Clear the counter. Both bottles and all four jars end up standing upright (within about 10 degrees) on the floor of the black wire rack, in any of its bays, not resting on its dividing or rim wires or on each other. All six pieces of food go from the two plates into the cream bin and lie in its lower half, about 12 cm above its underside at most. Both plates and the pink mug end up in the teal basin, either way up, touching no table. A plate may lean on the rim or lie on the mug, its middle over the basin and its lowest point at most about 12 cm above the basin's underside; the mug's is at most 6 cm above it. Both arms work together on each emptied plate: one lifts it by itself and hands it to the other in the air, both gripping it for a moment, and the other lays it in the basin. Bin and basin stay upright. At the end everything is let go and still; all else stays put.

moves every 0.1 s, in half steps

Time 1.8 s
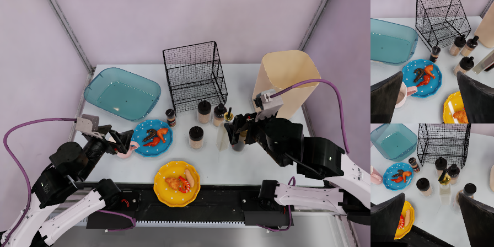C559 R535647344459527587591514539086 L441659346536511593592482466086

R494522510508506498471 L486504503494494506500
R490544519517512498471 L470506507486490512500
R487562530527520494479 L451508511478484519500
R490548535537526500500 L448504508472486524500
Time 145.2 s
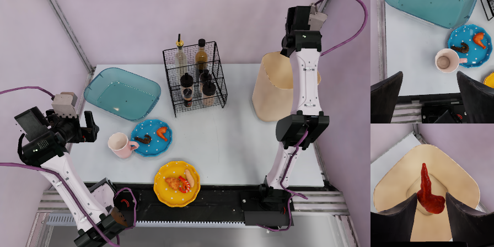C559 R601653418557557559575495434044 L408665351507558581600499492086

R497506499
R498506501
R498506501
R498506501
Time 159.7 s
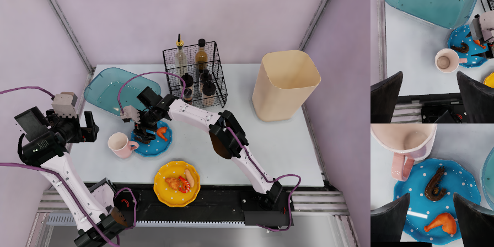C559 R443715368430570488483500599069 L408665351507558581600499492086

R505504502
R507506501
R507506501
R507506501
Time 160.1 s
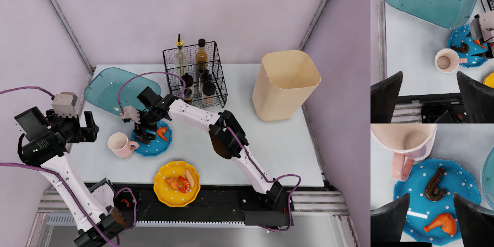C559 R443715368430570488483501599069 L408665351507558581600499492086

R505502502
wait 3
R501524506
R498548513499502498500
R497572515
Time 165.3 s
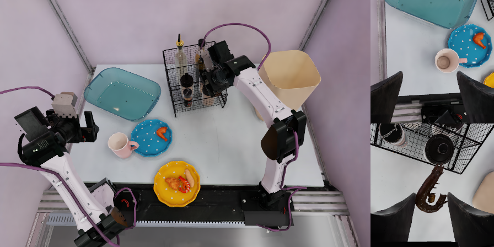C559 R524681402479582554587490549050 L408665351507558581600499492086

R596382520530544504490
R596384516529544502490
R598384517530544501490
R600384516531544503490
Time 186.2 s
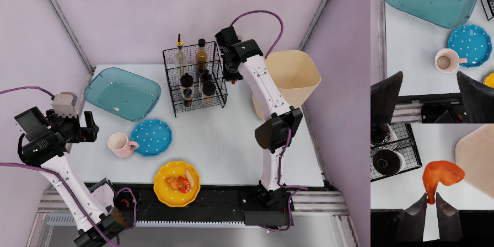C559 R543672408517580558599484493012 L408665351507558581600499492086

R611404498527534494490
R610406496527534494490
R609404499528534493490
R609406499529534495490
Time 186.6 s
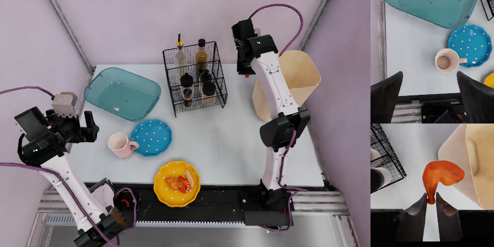C559 R557667412526576560596484479012 L408665351507558581600499492086

R610410501529534495490
R609410504531534494490
R608410505534534495490
R606412506534534495490
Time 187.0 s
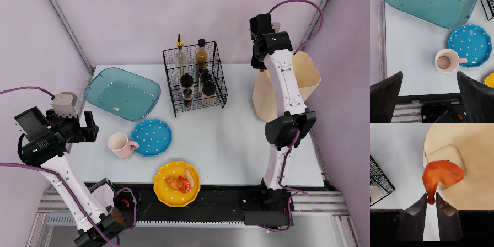C559 R571663415535572561592485465012 L408665351507558581600499492086

R606418506533534493490
R606420506533534493490
R605426508533536493490
R606430510533536493490
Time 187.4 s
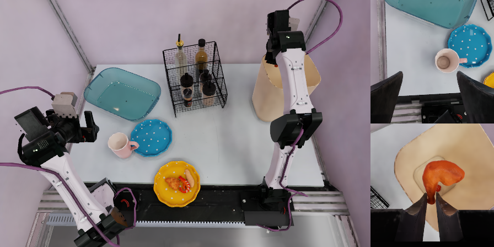C559 R586660418543566561587488452012 L408665351507558581600499492086

R604442511531536494490
R604454514529536495490
R583490509520532498490
R563524506508528502490
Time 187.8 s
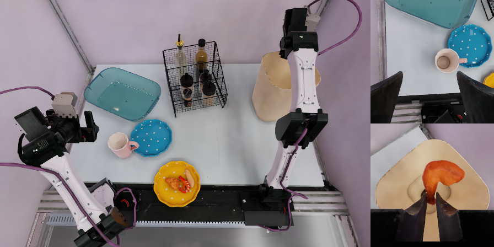C559 R599659421552561560579493440012 L408665351507558581600499492086

R536558499497520506490
R519560494496516509490
R510564492494512510490
R504562491495510512490
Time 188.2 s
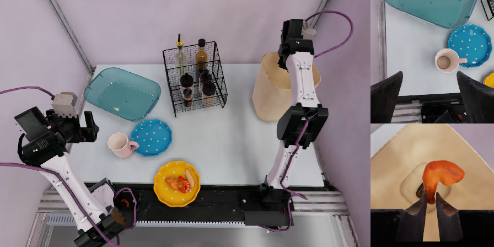C559 R602674421552568552577490437012 L408665351507558581600499492086

R502556492496508514490
R502556492494508515490
R501558490493508516490
R501564490489508517490
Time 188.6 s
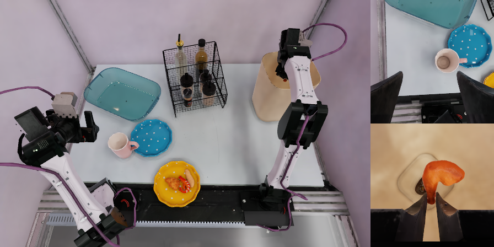C559 R601686419547575546577492436012 L408665351507558581600499492086

R499576489486508517490
R498580488484508516490
R496580484484508516490
R494576485484508516490
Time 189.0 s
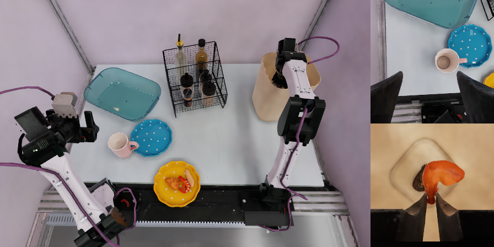C559 R600701418541583537577491436012 L408665351507558581600499492086

R493574483484508516490
R493572483485508515490
R496546484490508510490
R496538484491508509490
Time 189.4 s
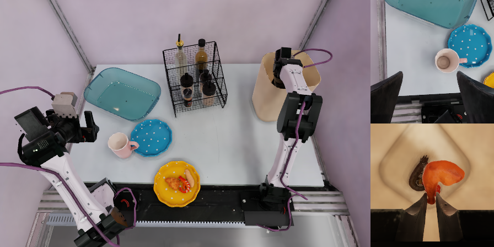C559 R599714415534589529577491437012 L408665351507558581600499492086

R496530489493508508490
R498530488492508507490
R499528487491508505490
R501524486493508504490
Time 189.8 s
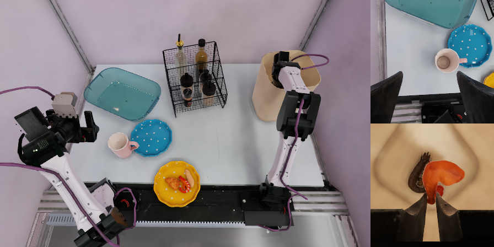C559 R598720415531592525577492436012 L408665351507558581600499492086

R502516487495506503490
R503510489495506503490
R504508491495506503490
R503508489495506503490
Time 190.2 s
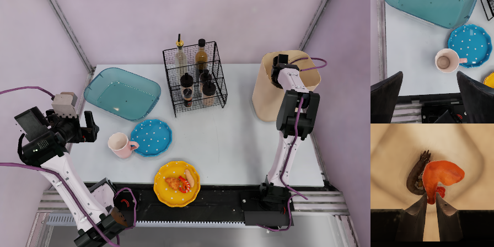C559 R597724414529593523577492437012 L408665351507558581600499492086

R503506489494506501490
R503506489496508500490
R503502489496508500490
R503498489496506500490
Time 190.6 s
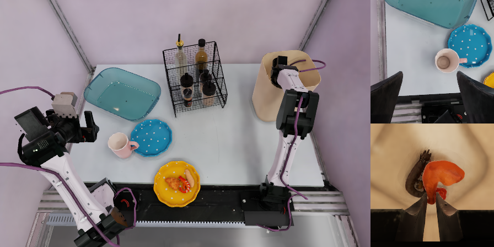C559 R597726414528594522577492436012 L408665351507558581600499492086

R504492491497506499490
R506490490497506499490
R506490490497506499490
R506490490496506497490
R506490490496506497490
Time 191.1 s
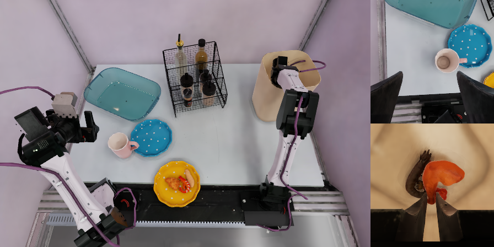C559 R597727414527594522576493436012 L408665351507558581600499492086

R506490490
R505490493
R507488496
R507488501
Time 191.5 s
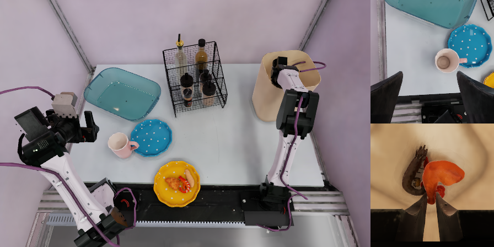C559 R597727412528594519575491435012 L408665351507558581600499492086

R505488504
R505492504
R502494504
R501496502
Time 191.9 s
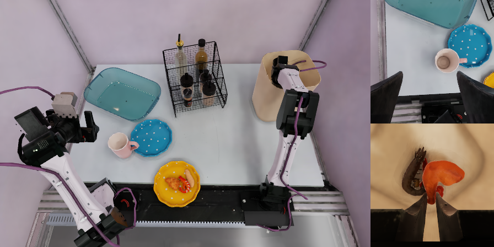C559 R597726412529594519575491434012 L408665351507558581600499492086

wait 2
R498498501503500501515
R499498503503500501515
R499498503503500501514
hold
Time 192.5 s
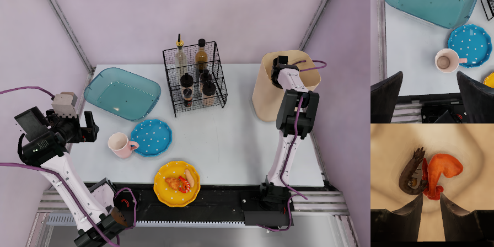C559 R597726412529594519575490434026 L408665351507558581600499492086

hold
hold
hold
R504466507509498495500
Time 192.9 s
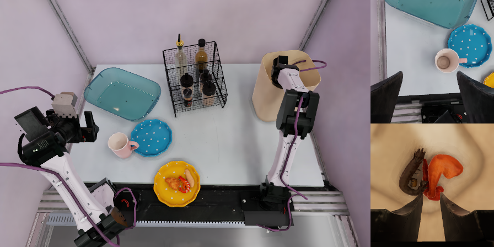C559 R597726413529594520575491434026 L408665351507558581600499492086

R509432511513498491500
R515386519523498483500
R521348525530498476500
R522324527535496472500
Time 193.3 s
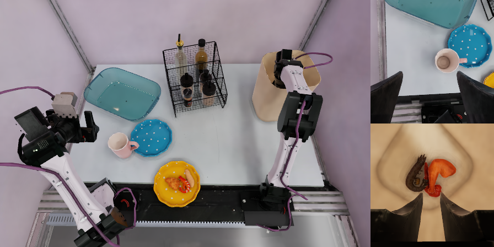C559 R600713416535589530573494432026 L408665351507558581600499492086

R520318523533496468500
R515324515530494467500
R506334511527494467500
R500340504525492466500
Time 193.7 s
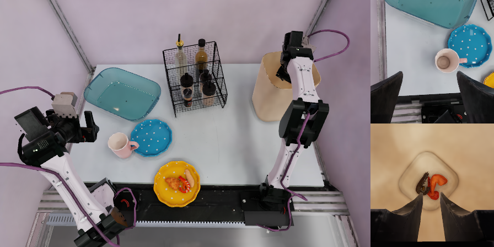C559 R603686420546576546572498431026 L408665351507558581600499492086

R499338503525492466500
R497332499524494469500
R495332496522494470500
R472362479512488475536
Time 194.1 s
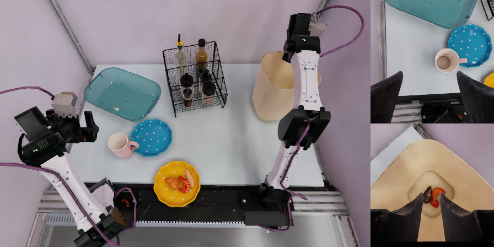C559 R604660422554560559573501432031 L408665351507558581600499492086

R453404464498482480536
R431464449482476485526
R418490442475472488500
R414498435475470491500
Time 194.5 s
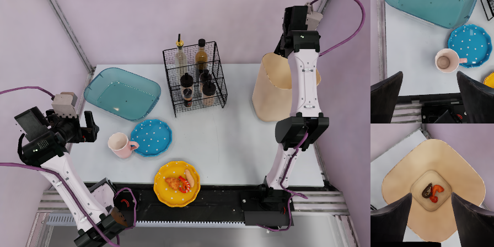C559 R595652417551558563580495440062 L408665351507558581600499492086

R415502433476470493500
R418512434476470493500
R417522436474468494500
R414526440474466494500
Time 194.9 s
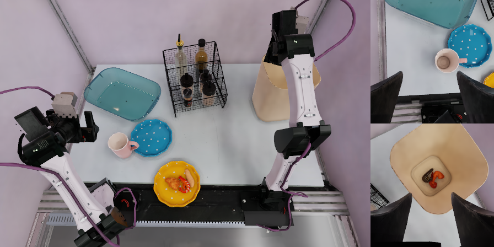C559 R583651407545563564586489451062 L408665351507558581600499492086

R414528443474466494500
R414532443474466494500
R413534441473464497500
R416536439473464497500
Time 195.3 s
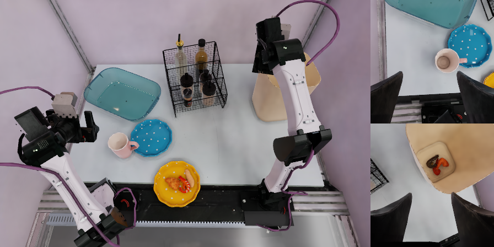C559 R571654399537568564592484465062 L408665351507558581600499492086

R416536439473464497500
R417540436474464494500
R417542436474466494500
R420546437474466494500
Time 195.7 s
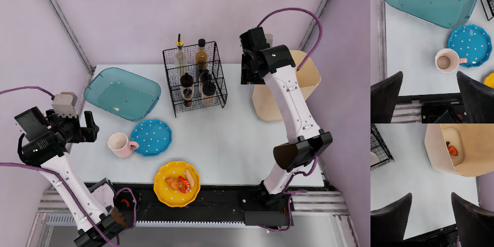C559 R559658391528573562596479481062 L408665351507558581600499492086

R421544439475466496500
R422548438475466496500
R423548435476466497500
R423548435476468497500
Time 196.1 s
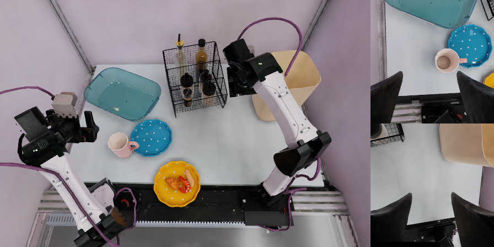C559 R548664383520579558597476498062 L408665351507558581600499492086

R426548436476468497500
R426548436476470497500
R427552433476470497500
R427552433477470499500
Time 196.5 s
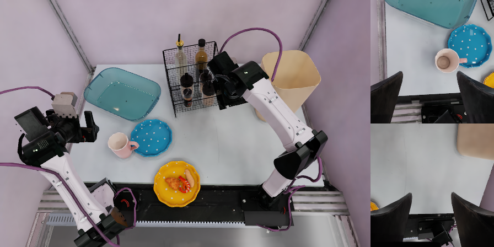C559 R537671375513583554596475515062 L408665351507558581600499492086

R428552432478470498500
R429550434479470500500
R428548435479472500500
R426548436480472502500
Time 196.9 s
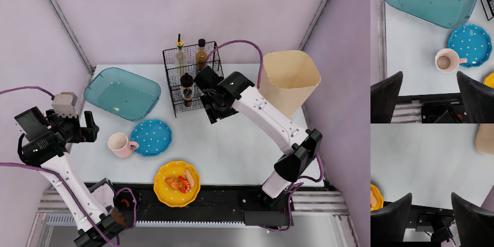C559 R528677366507588547592476531062 L408665351507558581600499492086

R423550440481472503500
R423556440480470502500
R421558441480470502500
R421560439482470501500
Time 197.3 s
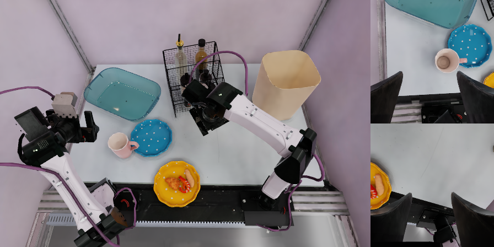C559 R519682358501590543587479544062 L408665351507558581600499492086

R419564440482470501500
R419570440481470499500
R420570442481472499500
R421570439481470499500
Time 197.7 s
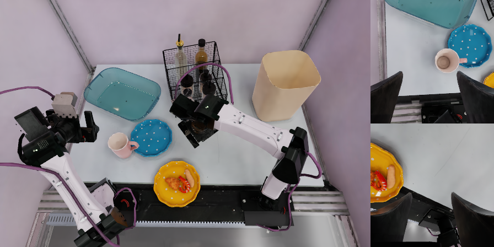C559 R508689349494593536579483558062 L408665351507558581600499492086

R422568438481470499500
R423570435481470499500
R423570435481468499500
R425572434483468498500
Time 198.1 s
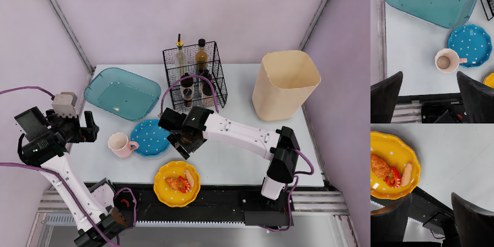C559 R498697341488595530572487569062 L408665351507558581600499492086

R427572433483466498500
R428572432484466500500
R430570431484464500500
R449556448487472498500
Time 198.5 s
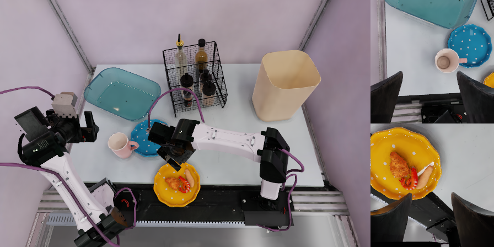C559 R489703334484596524564492577062 L408665351507558581600499492086

R452552451487474498500
R460550456489476497500
R459550454489476497500
R465544458491478496500
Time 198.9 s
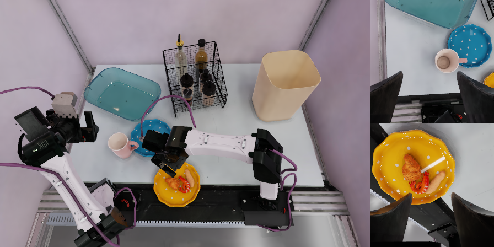C559 R483708328481596519556495582062 L408665351507558581600499492086

R470540462491480496500
R474534466492480498500
R475532468492482498500
R475532468494482497500
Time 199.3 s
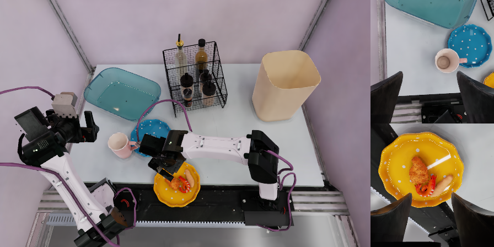C559 R481710326479596516553497585062 L408665351507558581600499492086

R478534469494482497500
R478534469493484495500
R479532470494484497500
R483530473493484495500
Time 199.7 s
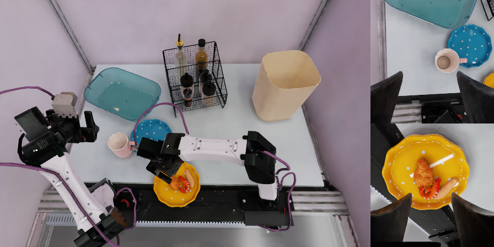C559 R478713324478597515550498586062 L408665351507558581600499492086

R485524476495486496500
R488522479495488496500
R489518481495488496500
R489518481495490496500
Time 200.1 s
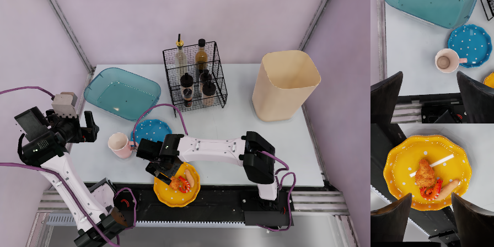C559 R478713324478597514549498587062 L408665351507558581600499492086

R489518481495490496500
R490516482496490497500
R492506490497494499500
R494498497
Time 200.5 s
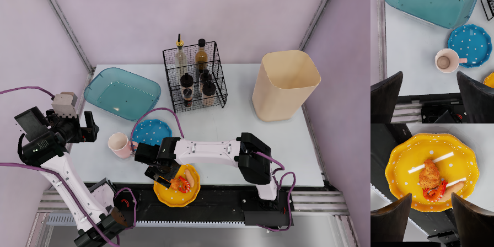C559 R477716321480597511545499589062 L408665351507558581600499492086

R496496502
hold
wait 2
R501518502
R498536501
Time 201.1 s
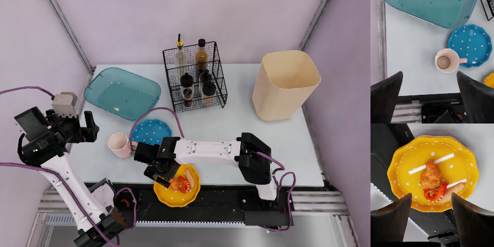C559 R476716321478597511545500589062 L408665351507558581600499492086

R498554501
R502572499
R504576498
R499574498
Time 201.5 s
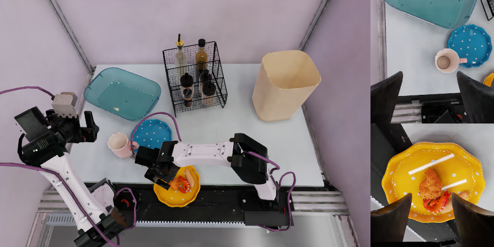C559 R475724321479597511545499589062 L408665351507558581600499492086

R499566498
R498562496
R501546497
R503530496
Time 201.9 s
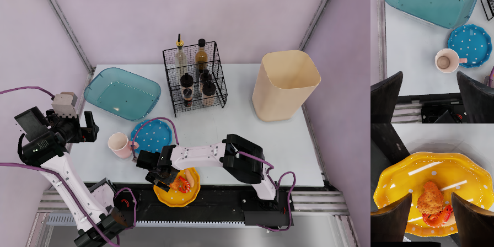C559 R474731322479597511545500589062 L408665351507558581600499492086

R504516495
R509512495
R511512494
R512512493
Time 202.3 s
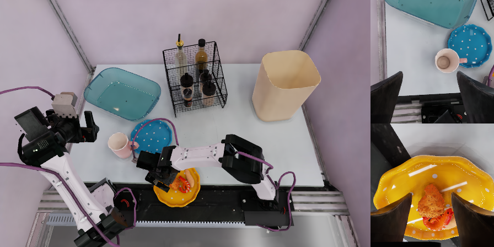C559 R474732322478597511545500589062 L408665351507558581600499492086

R510508497501500497460
R510508497501500497460
R511508496500500496460
R511508494498500496460
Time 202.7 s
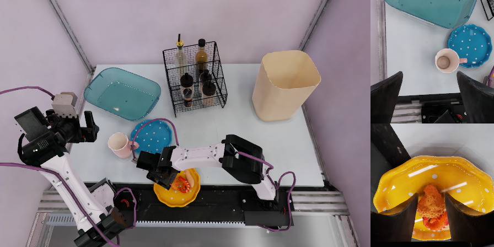C559 R474732322478597512545499589042 L408665351507558581600499492086

R511508496498500496460
R511508494498500496460
R511474496
R511440496
R529406511502508495490
